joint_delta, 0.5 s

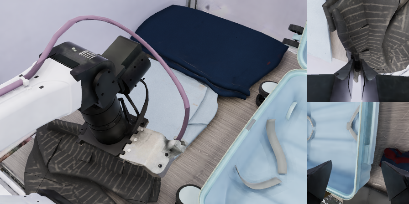R joints -14 70 53 -32 -38 5, 306 -276 170, 65 47 -59, 13 -84 -52, 88. L joints 4 55 44 -65 0 85, 175 356 109, 24 2 -97, -96 -16 -24, 9. Camera -115 -12 698, 52 46 -72, 65 -76 -1

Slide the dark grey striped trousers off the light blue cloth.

L460333343553494531491
